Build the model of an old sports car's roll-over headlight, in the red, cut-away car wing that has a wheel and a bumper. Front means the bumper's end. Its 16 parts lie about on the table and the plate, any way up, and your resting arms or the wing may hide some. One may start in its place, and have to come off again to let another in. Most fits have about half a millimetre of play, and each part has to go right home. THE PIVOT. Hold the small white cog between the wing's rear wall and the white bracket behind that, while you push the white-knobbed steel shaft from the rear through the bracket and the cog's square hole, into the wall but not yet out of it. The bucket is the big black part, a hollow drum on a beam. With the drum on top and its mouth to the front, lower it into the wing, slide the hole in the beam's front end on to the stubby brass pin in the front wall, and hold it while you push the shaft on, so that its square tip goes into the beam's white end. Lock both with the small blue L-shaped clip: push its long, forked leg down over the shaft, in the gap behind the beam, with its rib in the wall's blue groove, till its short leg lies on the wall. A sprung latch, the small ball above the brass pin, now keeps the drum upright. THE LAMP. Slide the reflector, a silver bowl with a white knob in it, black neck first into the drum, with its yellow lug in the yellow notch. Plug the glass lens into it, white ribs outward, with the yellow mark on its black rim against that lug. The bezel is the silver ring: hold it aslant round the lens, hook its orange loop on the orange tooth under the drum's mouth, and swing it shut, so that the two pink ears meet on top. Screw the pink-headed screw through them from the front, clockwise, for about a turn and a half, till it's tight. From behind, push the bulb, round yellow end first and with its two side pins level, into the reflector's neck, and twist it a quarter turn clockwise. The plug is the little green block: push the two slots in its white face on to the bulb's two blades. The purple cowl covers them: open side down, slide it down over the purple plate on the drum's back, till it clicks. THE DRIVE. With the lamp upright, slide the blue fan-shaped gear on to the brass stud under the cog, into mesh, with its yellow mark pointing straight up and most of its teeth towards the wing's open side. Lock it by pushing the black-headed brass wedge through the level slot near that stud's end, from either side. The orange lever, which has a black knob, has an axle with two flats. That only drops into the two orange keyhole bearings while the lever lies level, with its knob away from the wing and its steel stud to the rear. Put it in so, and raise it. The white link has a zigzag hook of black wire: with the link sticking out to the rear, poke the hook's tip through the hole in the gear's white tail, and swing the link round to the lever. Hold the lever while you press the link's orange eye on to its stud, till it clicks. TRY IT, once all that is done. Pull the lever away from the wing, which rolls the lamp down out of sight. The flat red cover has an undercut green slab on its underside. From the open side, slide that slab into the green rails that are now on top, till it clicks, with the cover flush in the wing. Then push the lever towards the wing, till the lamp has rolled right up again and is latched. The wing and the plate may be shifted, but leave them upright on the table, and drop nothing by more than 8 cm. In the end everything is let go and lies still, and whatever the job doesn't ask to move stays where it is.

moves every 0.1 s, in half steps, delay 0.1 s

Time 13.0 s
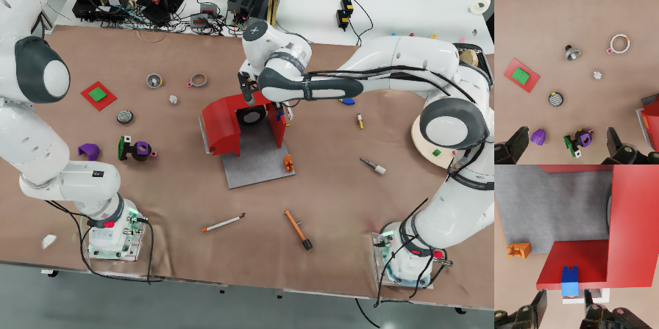C564 R539717417527596506476500597041e619625349 L410659469495600494599504489085e392610358

R507534505
R511528505
R513524505
R513524505
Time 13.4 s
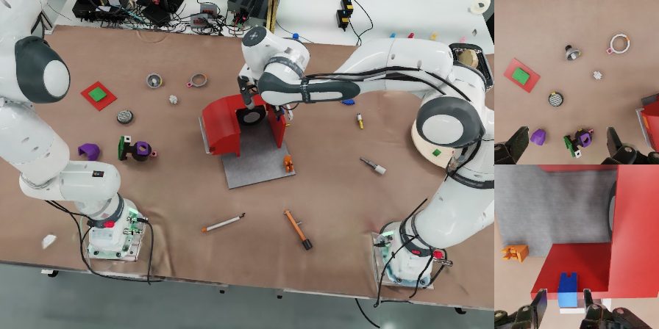C564 R539722418528596506475501597041e619626350 L410659469495600494599504489085e392610358

R513524505
R513522505
R511516505
R510512503
